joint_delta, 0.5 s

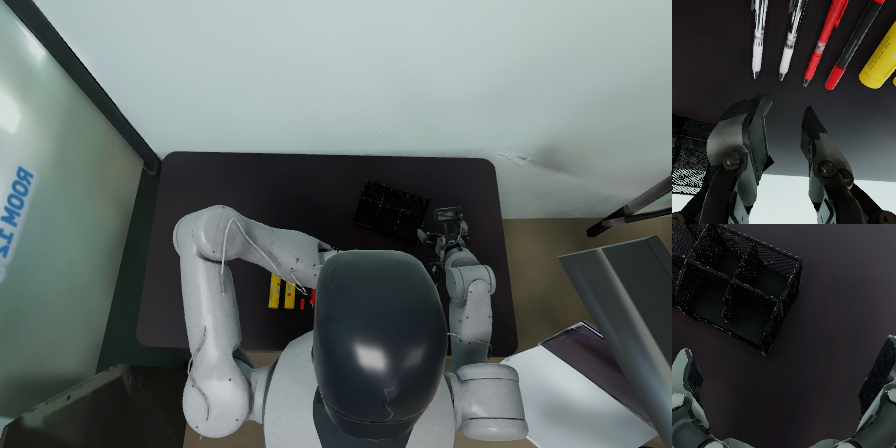R joints -90 -79 94 -126 -76 -4 64, 453 -247 196, 80 13 -59, 15 -99 -1, 121. L joints -28 -79 47 -113 70 -41 -22, 319 83 118, 16 3 -99, -20 98 0, 20. Camera 29 35 1310, 36 2 -93, 3 -100 -1

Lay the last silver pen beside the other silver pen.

L453513527528510504567499
